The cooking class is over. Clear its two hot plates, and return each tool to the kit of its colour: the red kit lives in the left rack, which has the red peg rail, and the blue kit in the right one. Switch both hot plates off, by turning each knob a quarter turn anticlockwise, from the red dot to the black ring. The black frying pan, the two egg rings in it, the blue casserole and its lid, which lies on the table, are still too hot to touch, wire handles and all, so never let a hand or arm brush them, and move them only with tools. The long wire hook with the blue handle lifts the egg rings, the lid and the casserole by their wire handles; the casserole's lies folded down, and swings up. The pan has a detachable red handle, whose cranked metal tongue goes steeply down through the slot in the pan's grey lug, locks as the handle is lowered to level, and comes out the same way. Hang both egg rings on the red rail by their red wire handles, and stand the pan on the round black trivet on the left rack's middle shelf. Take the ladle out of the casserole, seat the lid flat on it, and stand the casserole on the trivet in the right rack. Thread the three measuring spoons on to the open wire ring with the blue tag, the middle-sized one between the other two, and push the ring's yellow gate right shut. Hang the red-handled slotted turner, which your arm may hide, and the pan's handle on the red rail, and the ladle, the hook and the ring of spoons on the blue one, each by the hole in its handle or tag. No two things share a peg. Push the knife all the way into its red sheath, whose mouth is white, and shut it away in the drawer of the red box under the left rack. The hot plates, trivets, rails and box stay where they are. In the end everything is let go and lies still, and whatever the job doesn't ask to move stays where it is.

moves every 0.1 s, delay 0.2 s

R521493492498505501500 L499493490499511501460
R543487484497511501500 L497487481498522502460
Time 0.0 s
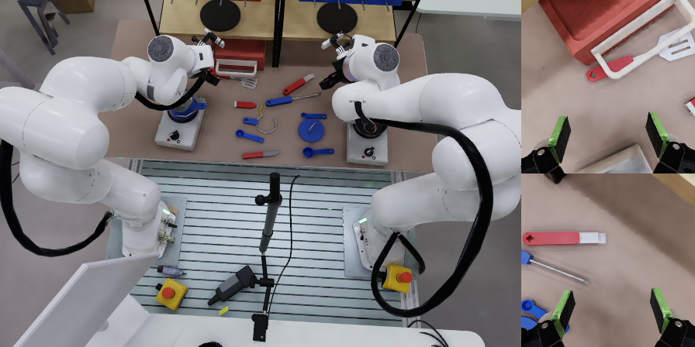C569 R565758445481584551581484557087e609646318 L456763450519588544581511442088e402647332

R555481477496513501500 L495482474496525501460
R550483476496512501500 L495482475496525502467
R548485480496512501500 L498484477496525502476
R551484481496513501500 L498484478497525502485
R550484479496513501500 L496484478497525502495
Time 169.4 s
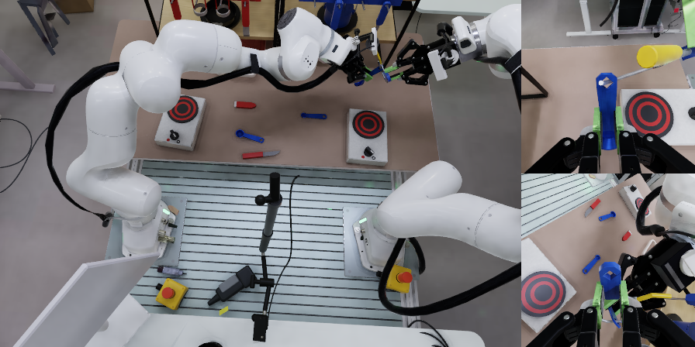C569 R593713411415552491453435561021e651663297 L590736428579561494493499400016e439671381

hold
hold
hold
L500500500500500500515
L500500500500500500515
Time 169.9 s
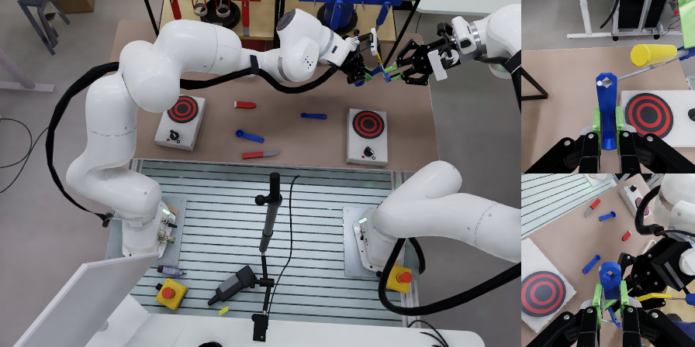C569 R593713411415552491453436561021e651663297 L590736428580560494493499400016e439671381

L500500500500500500515
L500500500500500500507
hold
hold
hold
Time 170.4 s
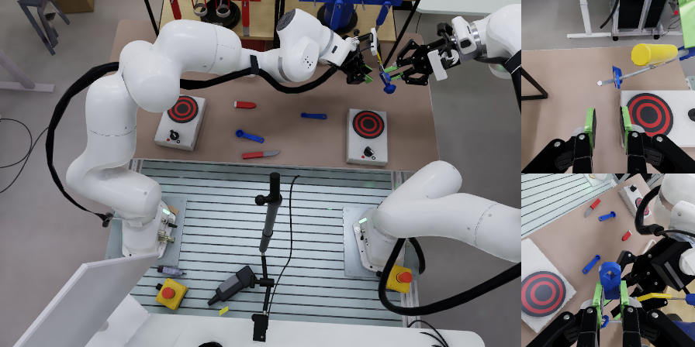C569 R593713411415552491453436561021e651663297 L590736428580560494493499400031e439671381

hold
hold
hold
hold
L486494500
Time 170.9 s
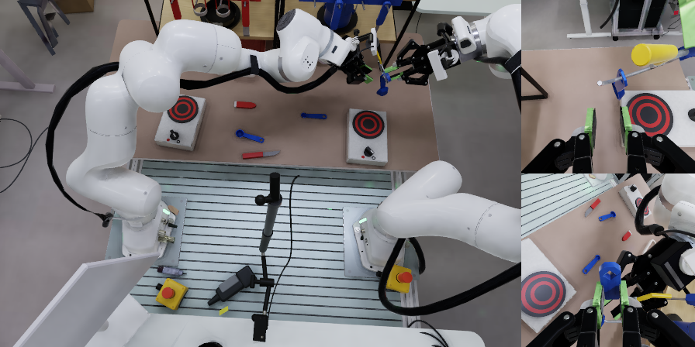C569 R593713411415552491453436561021e651663297 L590736428580560494493499400031e437670381

L472488501
L473488500
L474494496500501503500
L474499494500501504500
L469498496500501505500
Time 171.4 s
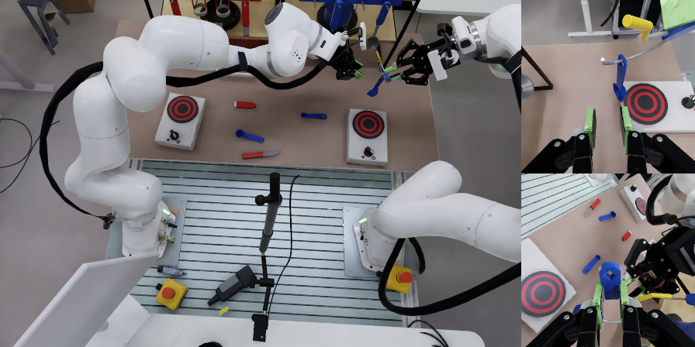C569 R593713411415552491453436561021e651663297 L580732428579561494493499400031e431664377

L469501493501501508500
L471508488501501510500
L467512488502501512500
L466511490502501513500
L467511490501501513500
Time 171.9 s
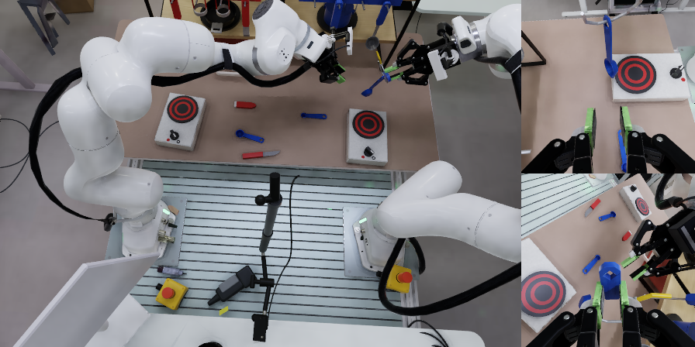C569 R593713411415552491453436561021e651663297 L564734424569572494491500400031e425657367

L468511489501501512500
L467511489501501512500
L466511490502501513500
L467510490502501513500
L467511490502501512500
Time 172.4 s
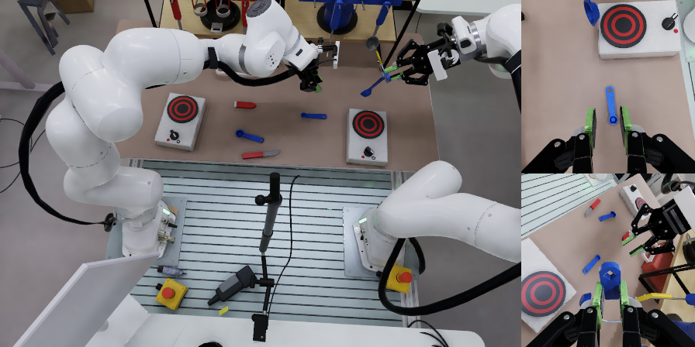C569 R593713411415552491453436561021e651663297 L546740419551586494488501401031e423651354

L467511490502501512500
L467511490502501513500
L468512489502501513500
L469513488502501512500
L470514487502502512500
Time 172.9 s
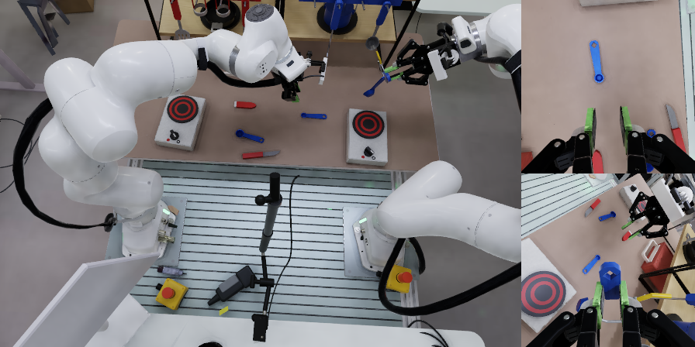C569 R593713411415552491453436561021e651663297 L529746414530595497485501401031e421649344

L471515486502502512500
L472515486502502512500
L472517486502503511500
L473517485502503511500
L475518485502503511500
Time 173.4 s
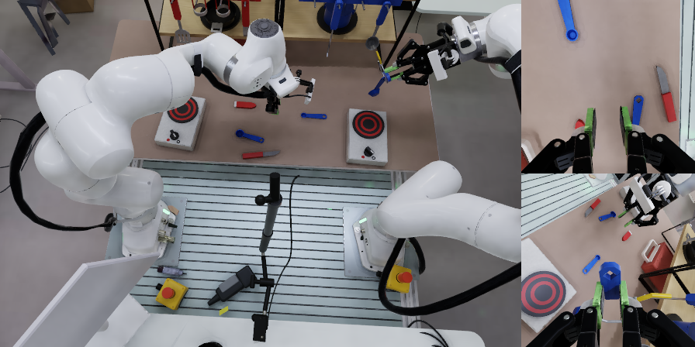C569 R593713411415552491453436561021e651663297 L513754407509600499480501402031e420648336

L478516486502503511500
L486510491502502507500
L489507494502502505500
L488508494502502505500
L488509492501502506500
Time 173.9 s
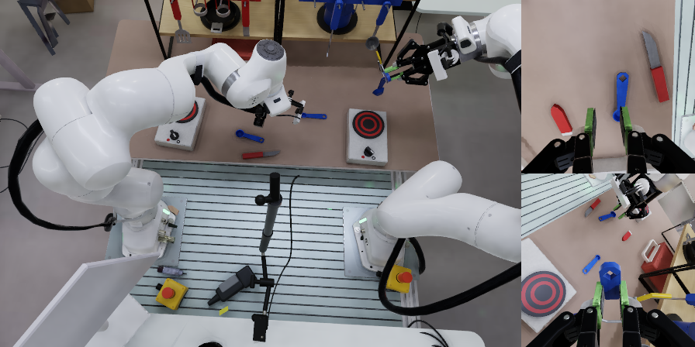C569 R593713411415552491453436561021e651663297 L503761401494600502475500403031e420648331

L491507494501501504500
L493505497501501503500
L494504498502501503500
L495503497502501503500
L495503497
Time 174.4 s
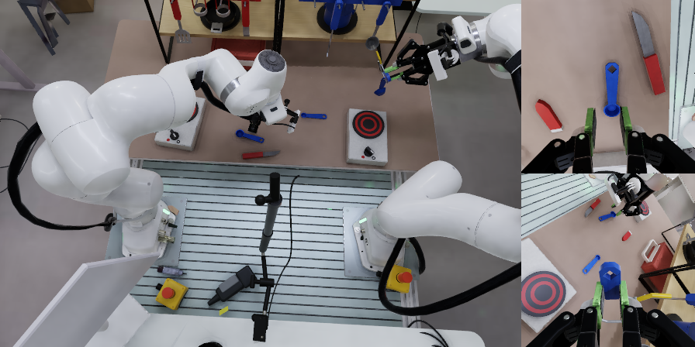C569 R593713411415552491453436561021e651663297 L498764398487599503473500404031e420648330

L494504497501500502500
L496504498501501502500
L499502499
hold
hold
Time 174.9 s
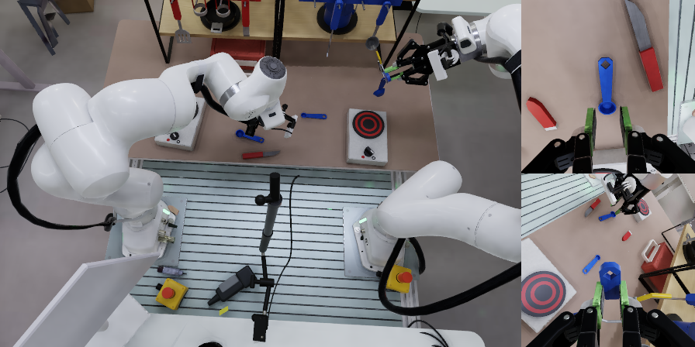C569 R593713411415552491453436561021e651663297 L495766396484599505472500404031e420648328

hold
hold
hold
hold
hold
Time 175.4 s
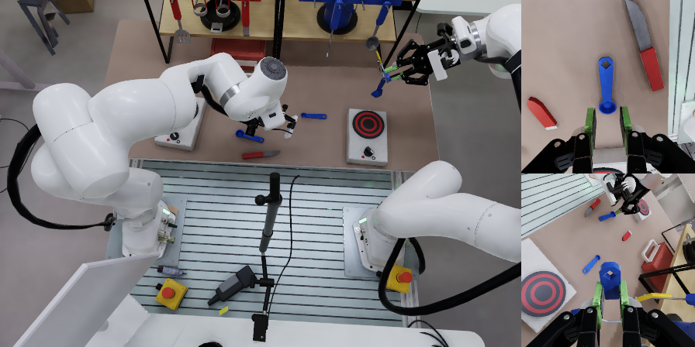C569 R593713411415552491453436561021e651663297 L495766397484599505472500404031e420648328

hold
hold
hold
hold
hold
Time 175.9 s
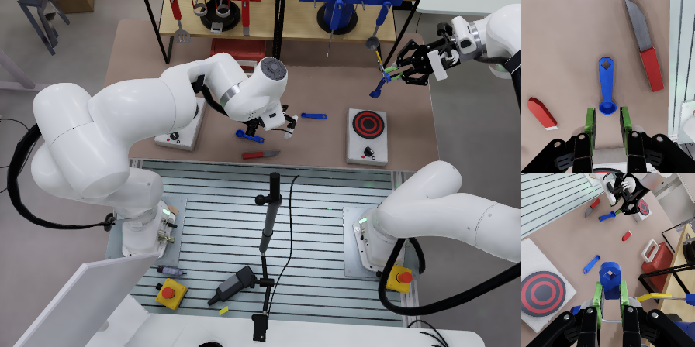C569 R593713411415552491453436561021e651663297 L496766397484599505472500404031e420648329

hold
hold
L498512500
L496521501
L496522501
